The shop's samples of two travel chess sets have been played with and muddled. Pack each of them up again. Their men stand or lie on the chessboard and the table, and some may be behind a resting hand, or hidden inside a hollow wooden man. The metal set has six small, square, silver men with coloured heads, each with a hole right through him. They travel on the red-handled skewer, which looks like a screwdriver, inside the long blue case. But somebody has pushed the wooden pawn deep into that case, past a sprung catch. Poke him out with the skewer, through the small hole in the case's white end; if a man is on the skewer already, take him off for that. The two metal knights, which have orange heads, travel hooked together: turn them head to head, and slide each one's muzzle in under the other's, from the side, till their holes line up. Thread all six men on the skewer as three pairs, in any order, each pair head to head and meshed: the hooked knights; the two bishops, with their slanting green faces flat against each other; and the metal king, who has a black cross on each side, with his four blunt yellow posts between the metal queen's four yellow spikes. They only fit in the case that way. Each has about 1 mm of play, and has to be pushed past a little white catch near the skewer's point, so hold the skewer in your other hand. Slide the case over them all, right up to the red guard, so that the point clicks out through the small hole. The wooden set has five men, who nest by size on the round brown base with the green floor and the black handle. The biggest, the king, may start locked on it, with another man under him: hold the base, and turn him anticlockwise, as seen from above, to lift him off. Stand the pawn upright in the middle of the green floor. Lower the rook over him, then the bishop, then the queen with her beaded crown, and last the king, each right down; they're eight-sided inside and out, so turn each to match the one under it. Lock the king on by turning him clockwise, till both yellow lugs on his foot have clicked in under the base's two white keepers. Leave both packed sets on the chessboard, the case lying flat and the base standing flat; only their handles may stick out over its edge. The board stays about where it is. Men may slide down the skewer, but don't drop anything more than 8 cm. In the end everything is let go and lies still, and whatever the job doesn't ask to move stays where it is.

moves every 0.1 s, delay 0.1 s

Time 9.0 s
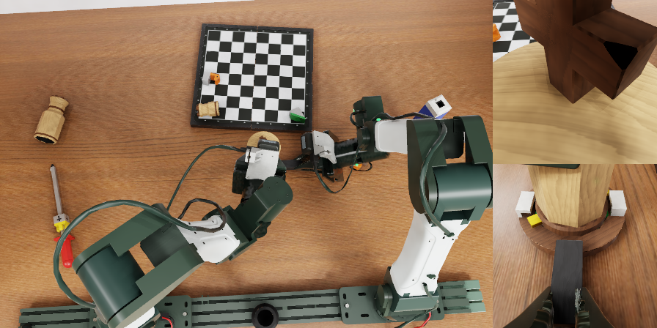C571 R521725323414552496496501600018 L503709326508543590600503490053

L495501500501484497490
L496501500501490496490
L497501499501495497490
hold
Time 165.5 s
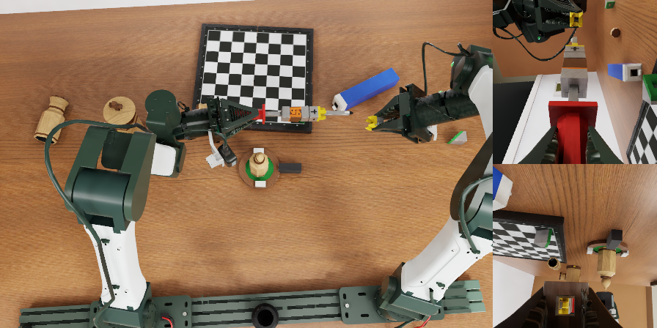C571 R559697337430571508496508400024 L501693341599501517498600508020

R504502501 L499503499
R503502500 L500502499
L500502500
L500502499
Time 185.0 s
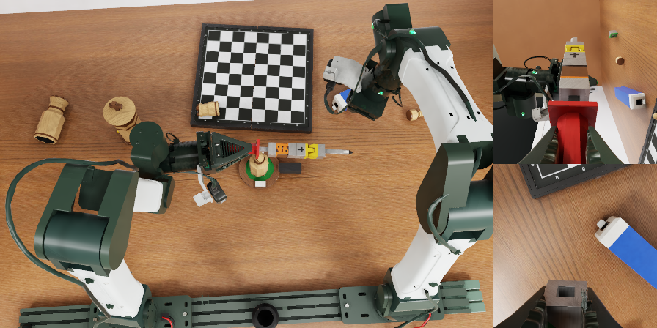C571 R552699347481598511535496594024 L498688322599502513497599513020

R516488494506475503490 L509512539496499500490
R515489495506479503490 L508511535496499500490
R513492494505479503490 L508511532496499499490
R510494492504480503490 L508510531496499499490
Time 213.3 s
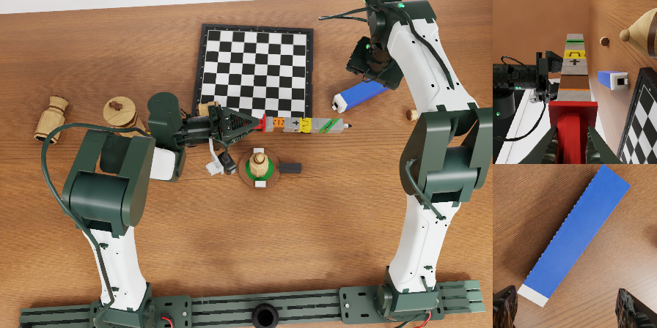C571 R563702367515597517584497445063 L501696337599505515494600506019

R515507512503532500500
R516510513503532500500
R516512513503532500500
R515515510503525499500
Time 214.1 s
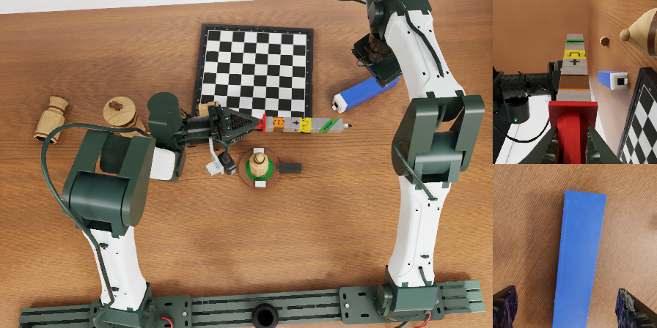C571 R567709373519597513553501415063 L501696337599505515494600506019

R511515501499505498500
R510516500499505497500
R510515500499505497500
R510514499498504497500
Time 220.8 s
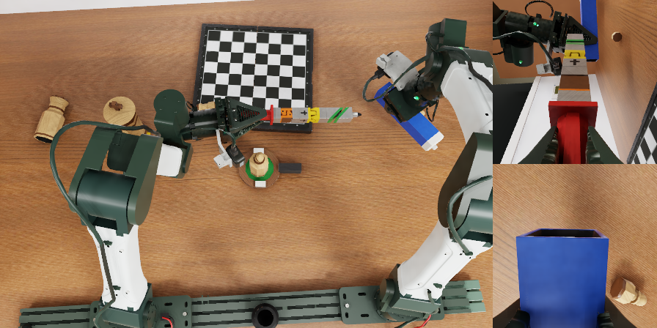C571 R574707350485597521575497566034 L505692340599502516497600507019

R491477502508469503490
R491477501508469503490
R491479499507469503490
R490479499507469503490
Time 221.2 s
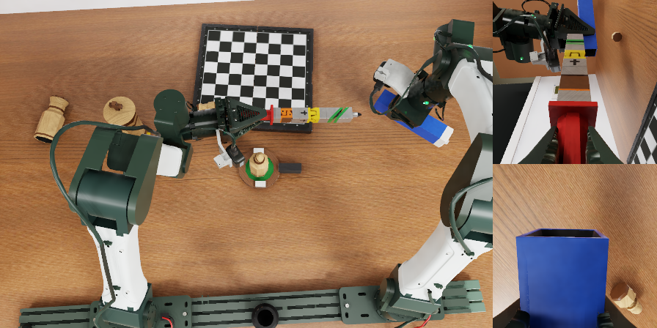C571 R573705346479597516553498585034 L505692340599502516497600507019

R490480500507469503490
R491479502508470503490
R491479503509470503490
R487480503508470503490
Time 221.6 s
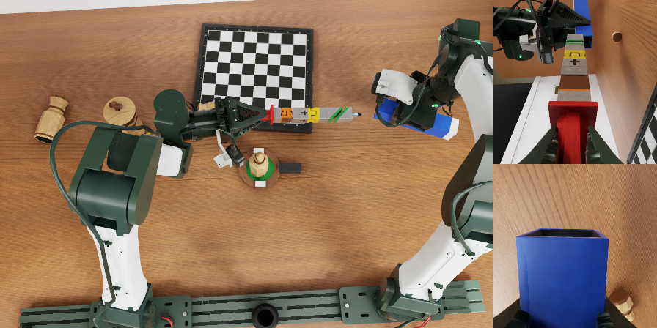C571 R573702343476597509526497596034 L505692340599502516497600507019

R482481501507469503490
R478485503506477504490
R477489505506486504490
R476490506504492505490
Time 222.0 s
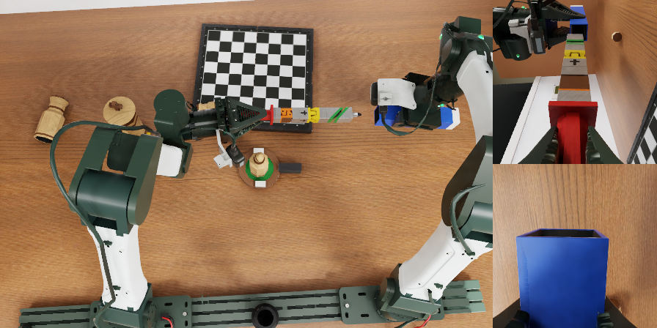C571 R570700341474596505503496600034 L505692340599502516497600507019

R477491504503496505490
R479492504503497505490
R479492502502498505490
R479493500501499505490
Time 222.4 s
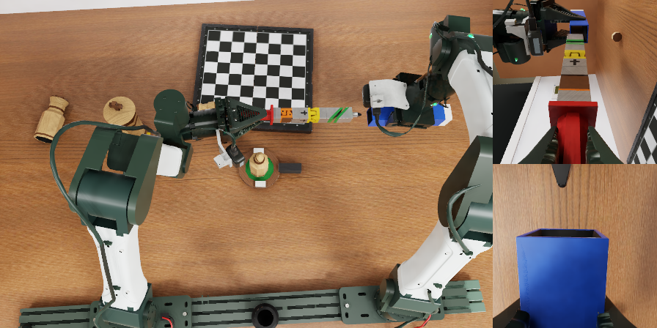C571 R567700341474596504499495600034 L505692340599502516497600507019

R479493500501499505490
R482493500502500505490
R485492501502501505490
R487491502502501505490
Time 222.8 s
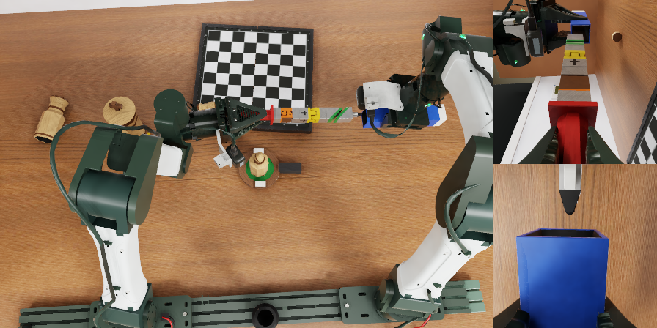C571 R565701340473596503498497600034 L505692340599502516497600507019

R488489503503501505490
R488489503503501505490
R488489503503501505490
R489490503503501504490
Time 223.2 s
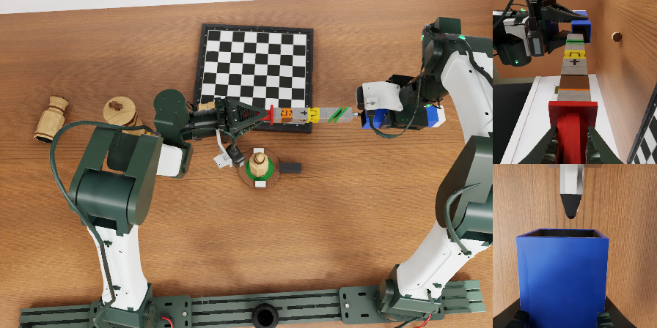C571 R564701340472596503498497600034 L505692340599502516497600507019

R492490503503500502490
R496492502
R499495502
R501498501
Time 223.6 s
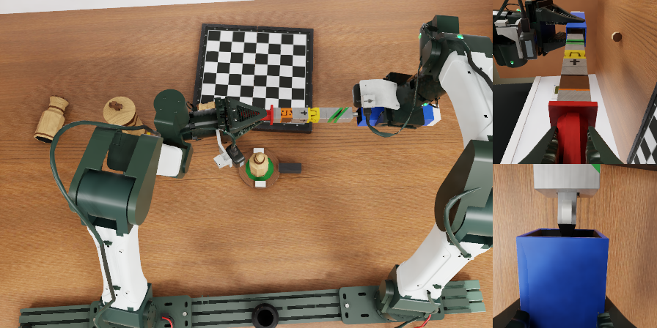C571 R562699341470595505499495600034 L505692340599502516497600507019

R501499501
R501499501
R501499501
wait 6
R498499501500501499490
R495499501
R493499500499501498490
R492500500
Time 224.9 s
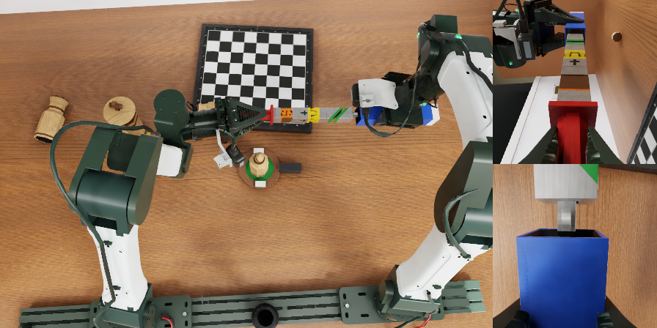C571 R560699341470595505498495600034 L505692340599502516497600507019

R496500500
hold
hold
hold
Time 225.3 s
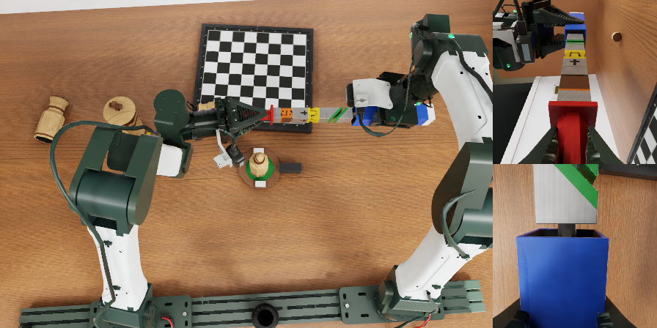C571 R559699341470595504499495600034 L505692340599502516497600507019

R497500501
R492500501
R492500501
R492500500
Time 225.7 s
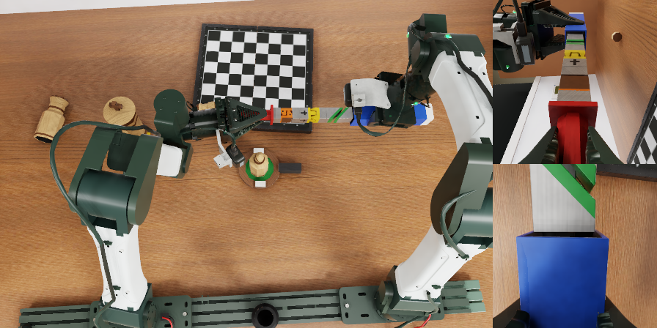C571 R557699341471596504499495600034 L505692340599502516497600507019

R493500500
R492500499
R492501499
R492501499
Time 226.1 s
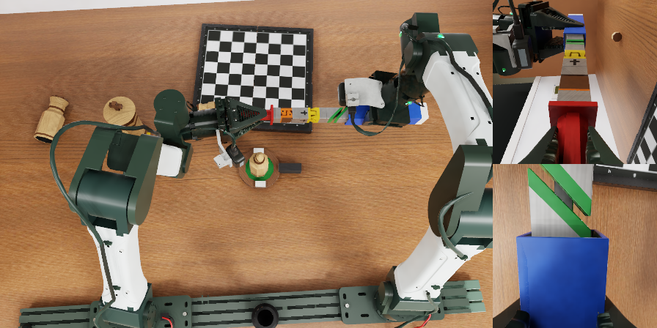C571 R555698341471596505499495600034 L505692340599502516497600507019

R491502498
R494502498
R497502498
R499502498
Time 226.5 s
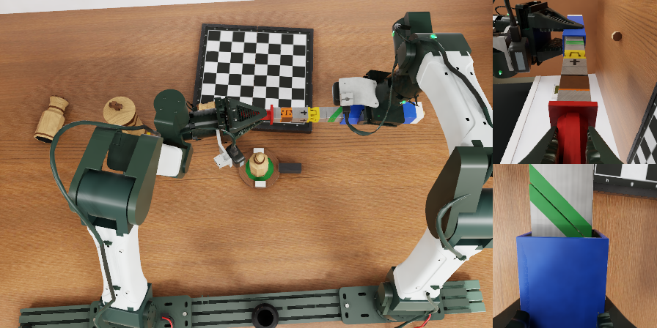C571 R553698341472596505499495600034 L505692340599502517497600507019

R499502498
R499503498
R499502498
R499502498
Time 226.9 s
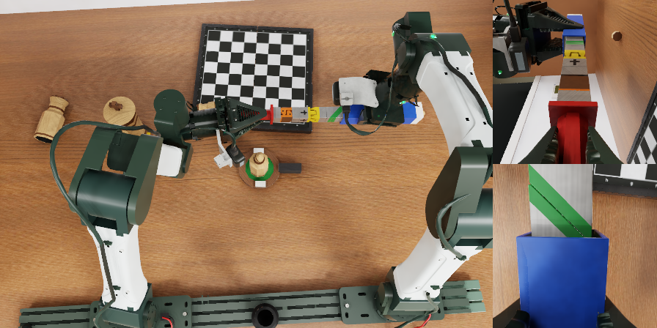C571 R552698341472596505499495600034 L505692341599502517497600507020

R500502497
R500502498
R500502498
R500502498
R500502498
R500502498
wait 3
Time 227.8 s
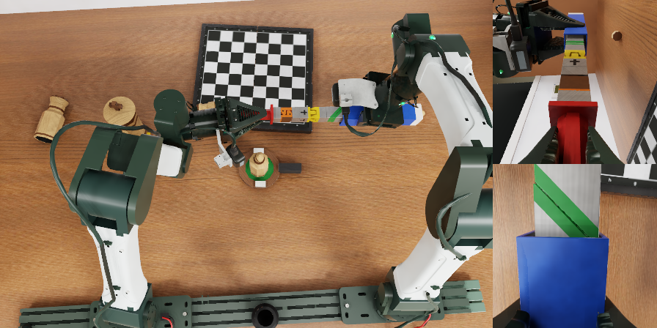C571 R552699341472596504499495600034 L505692341599502517497600507019

hold
R487499500
R475499500
R465499500
R464499499
R465499499499503501490
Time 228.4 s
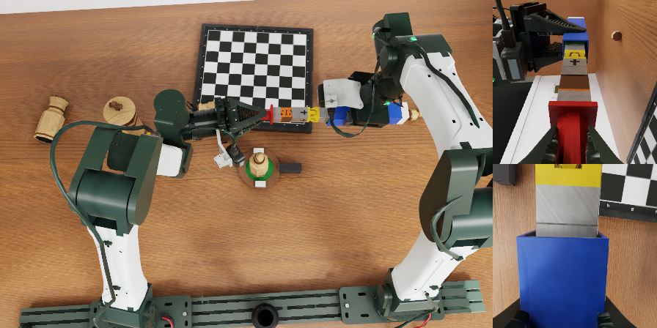C571 R542698341471596504497494600034 L505692340599502517497600507019

R465499500499503500490
R462499500499503501490
R457498500
R462498502499502502490
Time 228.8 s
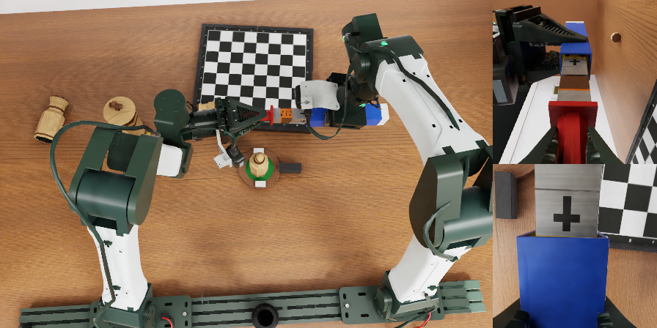C571 R532698340473596505498494600034 L505692340599502516497600506019

R467499503499501502490
R472500504499500503490
R476501505499500504490 L500501502
R478501506499499505490 L500501502
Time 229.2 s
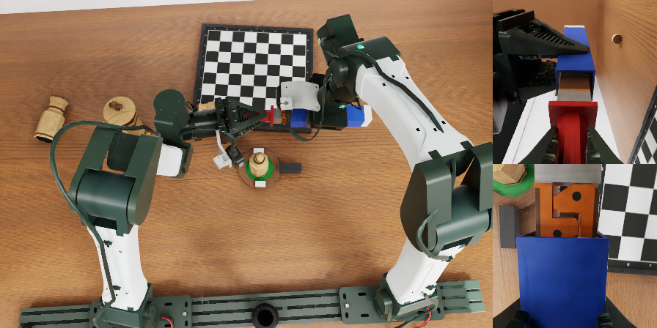C571 R526697339473596506499494600034 L505692340599501515497600507019

R478502506498497505490 L500501502
R476502505498497505490
R476502504498498504490
R477501502498499504490
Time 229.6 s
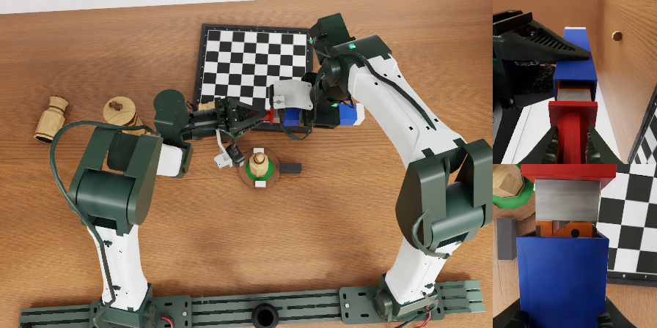C571 R522698340472596506498494600034 L505692340599501517497600507020

R480501502498499504490
R481501503498499504490
R480502503498498504490
R478502503498498504490
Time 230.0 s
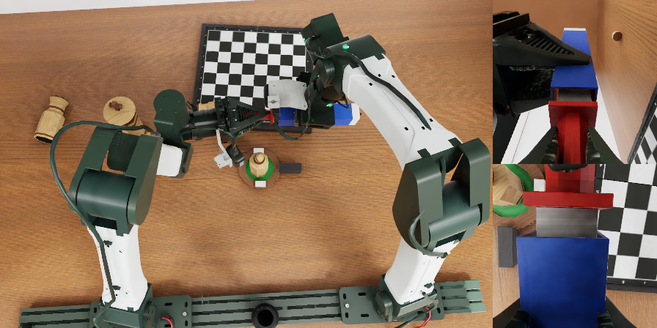C571 R520697340473596506499493600034 L505692341599502517497600507019

R476501502498499504490
R477501501498499504490
R479501501498499505490
R481501502498498505490
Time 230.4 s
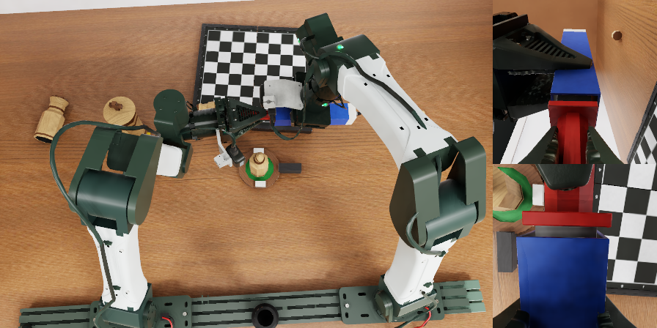C571 R518697340473596506499493600034 L505692340599502517497600507020

R484501502498498504490
R485501502498498504490
R485501503498498504490
R486501501498498504490
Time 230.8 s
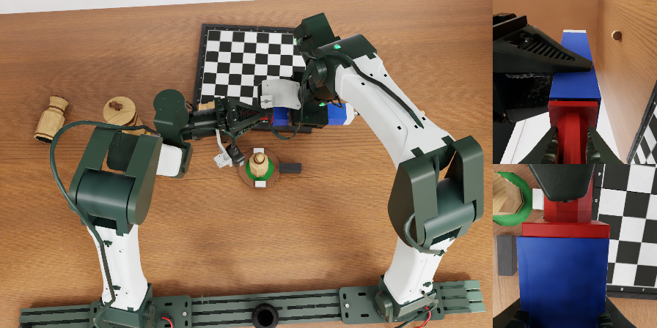C571 R517698341473596506499494600034 L504692341598502518497600507020

R488500499498499504490
R489499498499499504490 L502498498
R490499498499499504490 L503498498
R490499498499499504490 L503498497
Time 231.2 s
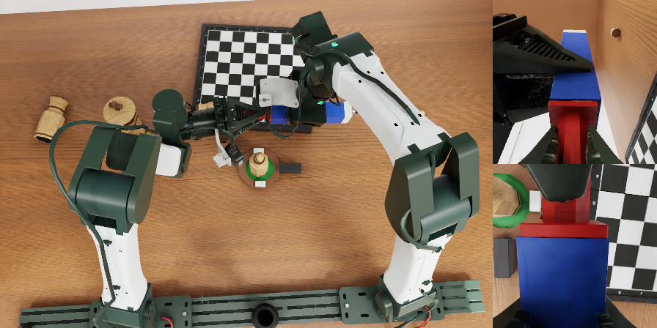C571 R517698341473596505498494600034 L504693341598502518497600506020

R490499498499499504490 L503498498
R490499497499499504490 L503498498
R490499498499499504490 L503498498
R491499498499499504490 L503498498
R490499498499499504490 L503498498
R490499498499499504490 L503498498
R491499498499499504490 L503498498
R491499498499499504490 L503498498
R490499498499499504490 L503498498500501500540
R490499498499499504490 L503498498500501500540
R494499498 L502499497500501500529
R495492499501499504490 L501502497
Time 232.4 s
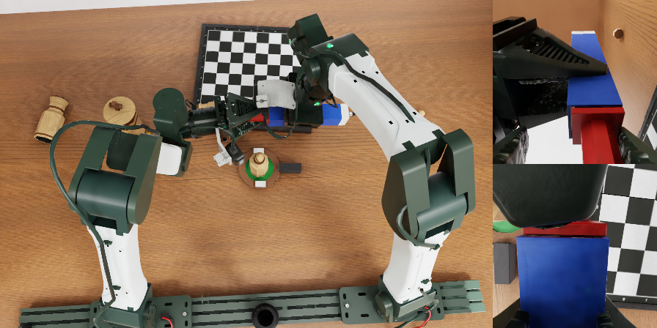C571 R516700341473596504498496600034 L504691341599501517497600508058

R495491499501499504490 L500502497
R495491499501499504490 L500502497
R495492499501499504490 L500502498
R495492499501499503490 L495502498
R496492499501499503490 L490502497
R496492499501499503490 L476502495
R497492499501499503490 L463502492
